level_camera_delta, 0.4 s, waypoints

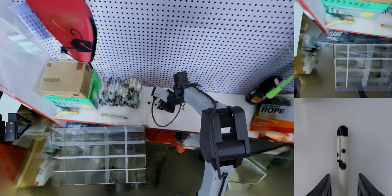R 68 692 340, -53 84 15, 28 0 96, 32. L -396 408 138, -1 89 45, 100 -1 5, 98. Camera 706, 0 88 48, 100 0 0

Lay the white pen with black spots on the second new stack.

R500508498499500498483 L500499500499500501500
